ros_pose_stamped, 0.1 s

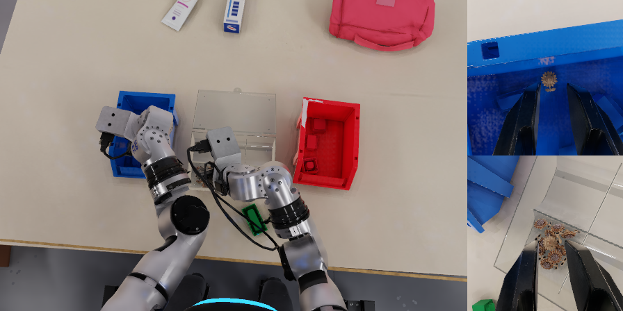R 300 82 46, 32 49 -81, 45 -83 -33, 21. L 345 252 33, 4 49 -87, 100 -10 0, 21. Camera 112 6 767, 30 4 -95, 13 -99 0
right_pose: {position: {x: 0.2996, y: 0.0824, z: 0.0456}, orientation: {x: -0.932, y: -0.191, z: -0.215, w: 0.221}}
right_gripper: {position: 0.0209}
left_pose: {position: {x: 0.3452, y: 0.2524, z: 0.0326}, orientation: {x: -0.717, y: -0.649, z: -0.187, w: 0.173}}
left_gripper: {position: 0.0215}

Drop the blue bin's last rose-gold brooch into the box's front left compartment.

right_pose: {position: {x: 0.3035, y: 0.0509, z: 0.0642}, orientation: {x: -0.916, y: -0.220, z: -0.232, w: 0.244}}
right_gripper: {position: 0.0210}
left_pose: {position: {x: 0.3452, y: 0.2573, z: 0.0185}, orientation: {x: -0.716, y: -0.650, z: -0.185, w: 0.175}}
left_gripper: {position: 0.0208}
